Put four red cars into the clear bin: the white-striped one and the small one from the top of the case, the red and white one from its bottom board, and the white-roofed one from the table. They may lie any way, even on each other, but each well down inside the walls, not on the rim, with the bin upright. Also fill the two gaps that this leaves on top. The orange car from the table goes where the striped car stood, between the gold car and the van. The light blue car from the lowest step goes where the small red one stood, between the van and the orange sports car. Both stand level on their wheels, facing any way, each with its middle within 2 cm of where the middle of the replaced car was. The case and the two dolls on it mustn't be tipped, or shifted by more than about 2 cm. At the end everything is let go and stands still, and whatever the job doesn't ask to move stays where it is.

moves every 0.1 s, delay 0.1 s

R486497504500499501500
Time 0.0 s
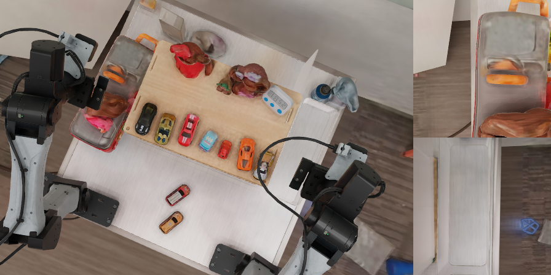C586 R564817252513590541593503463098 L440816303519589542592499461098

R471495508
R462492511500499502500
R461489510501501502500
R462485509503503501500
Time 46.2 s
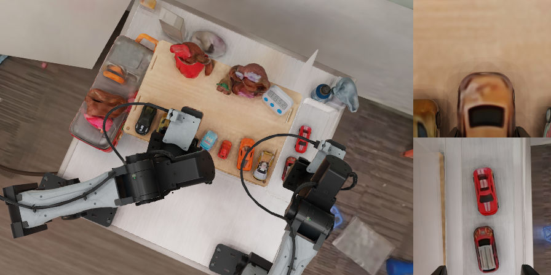C586 R559844257511588545591510460038 L492822274523581554594497465028

L505510502499500503490
L503510502499500503490
L504509502499500503490
L504509502
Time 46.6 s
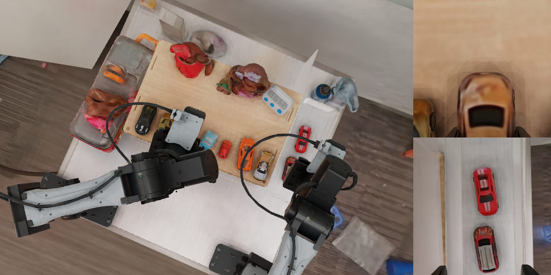C586 R559844257511588545591510460038 L492825273520582553594500465028

L505508502500500503490
L504505502
L505503502
L504501502
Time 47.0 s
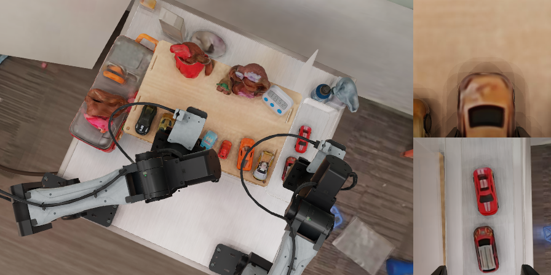C586 R559844257511588545591510460038 L492827273518583552594502465028

L504501502
L504501502
L504501502
L504500502
L503500502
L503500501
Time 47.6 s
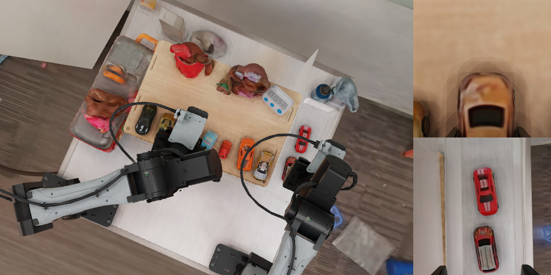C586 R559844257511588545591510460038 L492828274517583553594502465028

L502500500
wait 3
L501500500499500499514
L501500500499500499512
L501500499499500499510
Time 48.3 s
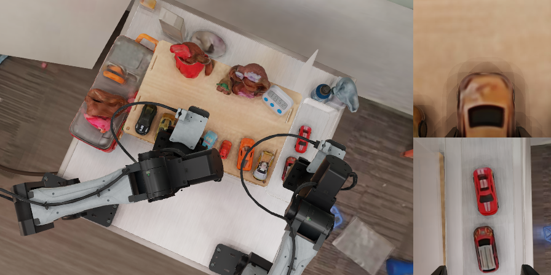C586 R559844257511588545591510460038 L493828274517583553594503465034

L499498500
hold
hold
hold
hold
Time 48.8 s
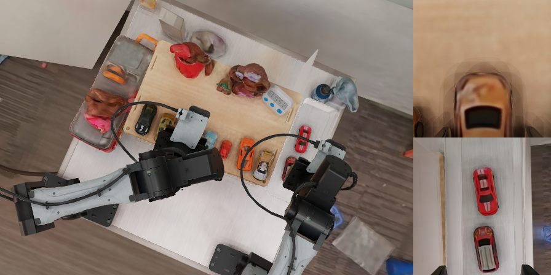C586 R559844257511588545591510460038 L493828274518583552594502465039

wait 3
R493478497 L500485500502500495500
R486457494500501499500 L500471500503500490500
R481436496504501497500 L491456506502502489500
R478430499506502496500 L481447512501504490500
